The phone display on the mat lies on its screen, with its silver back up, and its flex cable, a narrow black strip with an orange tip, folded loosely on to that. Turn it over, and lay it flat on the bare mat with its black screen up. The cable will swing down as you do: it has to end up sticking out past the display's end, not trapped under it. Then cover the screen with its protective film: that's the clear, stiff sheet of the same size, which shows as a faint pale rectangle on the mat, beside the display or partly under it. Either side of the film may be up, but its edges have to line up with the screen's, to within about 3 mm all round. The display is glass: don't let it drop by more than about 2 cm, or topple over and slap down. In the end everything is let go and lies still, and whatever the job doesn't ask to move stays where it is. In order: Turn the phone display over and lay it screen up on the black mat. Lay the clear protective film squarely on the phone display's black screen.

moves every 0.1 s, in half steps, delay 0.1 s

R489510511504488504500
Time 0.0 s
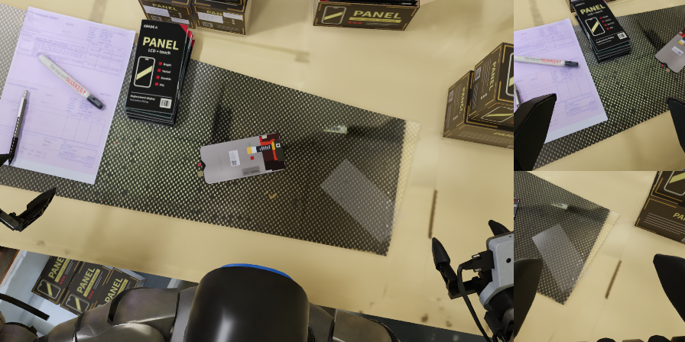C581 R570680257479560577597502525082e570671190 L419680278548558566582497442082e417672215

R479520520509476507500
R466532533515462509500
R459542539517454511500
R453546542517448511500
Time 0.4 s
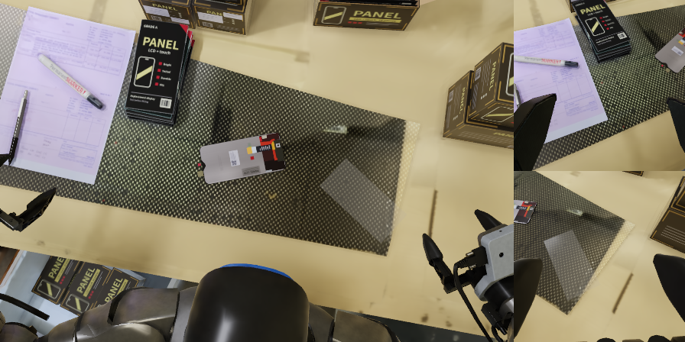C581 R566684261464554576592506539082e570674191 L419680278548558566582497442082e417672215

R453548542517446511500
R451550542517446511500
R449550540517446513500
R449552538515446513500
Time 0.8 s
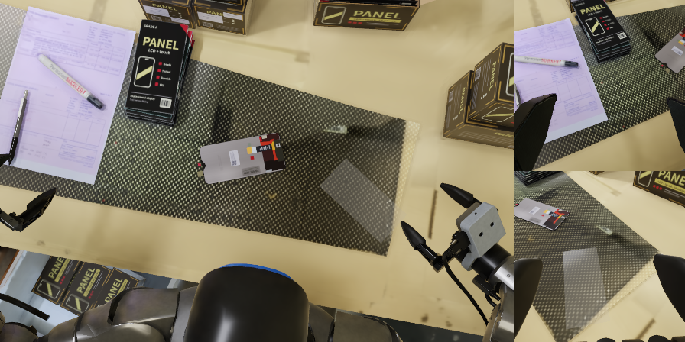C581 R559691269438541567575506566082e572680197 L419680278548558566582497442082e417672215

R451552538515446513500
R446552534512448505500
R442552528508452499500
R431548521501458482500
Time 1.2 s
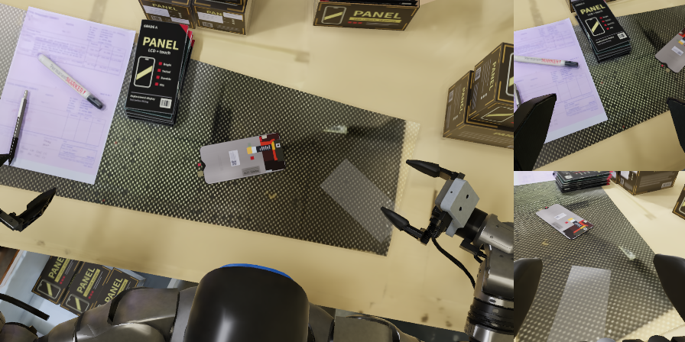C581 R550699277418530549552502586082e575686209 L419680278548558566582497442082e417672215

R425542520498464470500
R419538514495470456500
R415532514494474450500e510468559
R413532510494476446500e505468570
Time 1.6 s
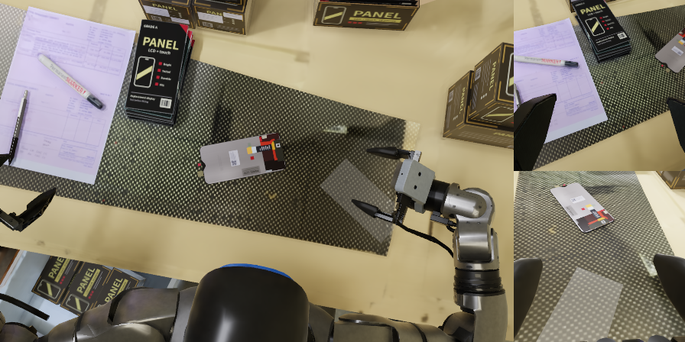C581 R538706281416545531533496594082e575686221 L419680278548558566582497442082e417672215

R413534510492478444500
R414538508490478445500
R420542506490480445500
R424546506490482443500
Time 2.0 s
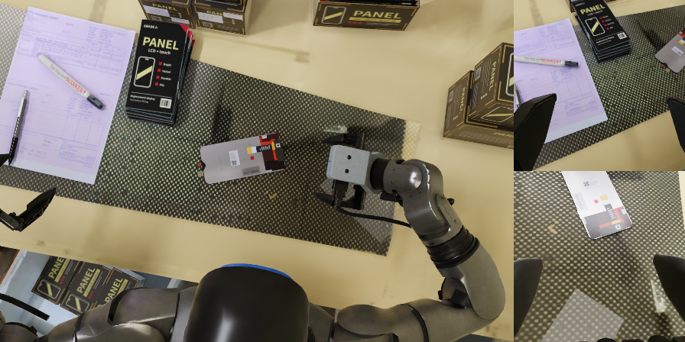C581 R522709284431570518516490598082e573682237 L419680278549558566582497442082e417672215

R428546509492482440500
R433542513492482440500
R439540517494484440500
R439536521496486440500
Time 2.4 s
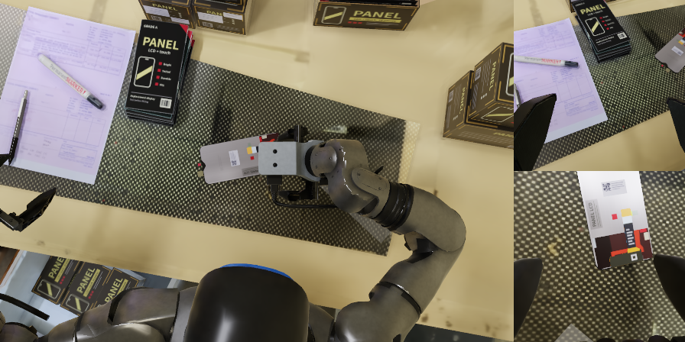C581 R506716286455589506499493600082e558679258 L419680278549558566582497442082e417672215

R437532523498484442500
R446526526498486448500
R454520527501488454500
R466510527501492464500
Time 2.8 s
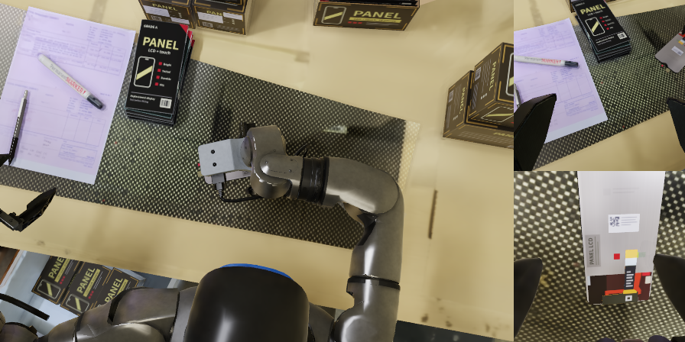C581 R494722287485599498485500599082e536672268 L419680278549558566582497442082e417672215

R474504524504494474500
R490496521505498486500
R495492516506498494500
R501488514506498498500
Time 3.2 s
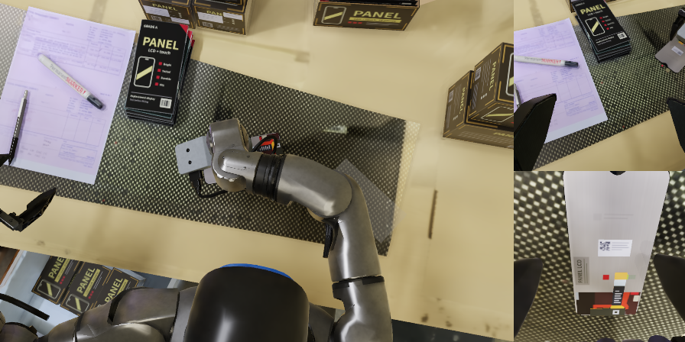C581 R489725289499600496482504598082e523671268 L419680278549558566582497442082e417672215

R497486510508496499500
R497486510508496499500
R497486510508498499500
R497490508
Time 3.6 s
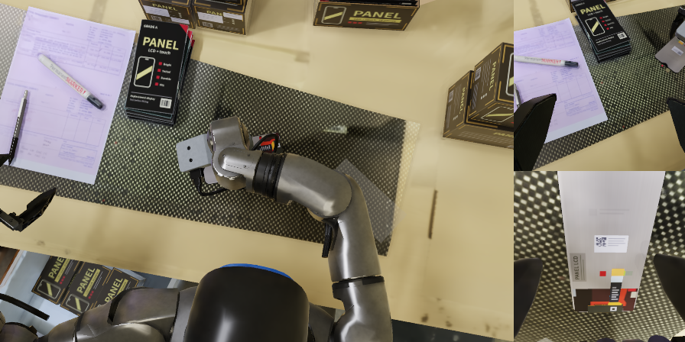C581 R490724290500600497482503598082e523670268 L419680278549558566582497442082e417672215

R496494504
R498496502
hold
hold
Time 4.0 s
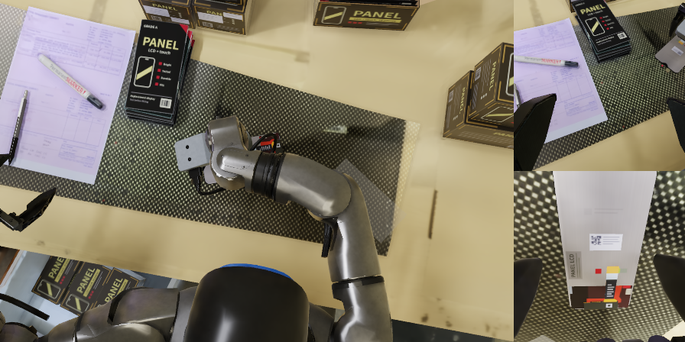C581 R489723291500600498482502598082e523669268 L419680278549558566582497442082e417672215

hold
R510494505
R523490508
R531484510500498500500
R533484508
R526488504
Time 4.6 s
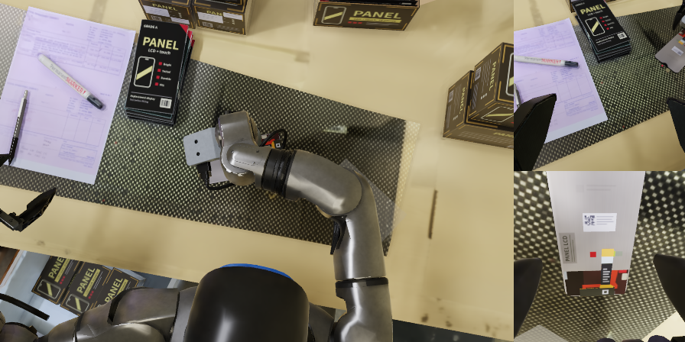C581 R494721293500600500483500598082e526668269 L419680278549558566582497442082e417672215

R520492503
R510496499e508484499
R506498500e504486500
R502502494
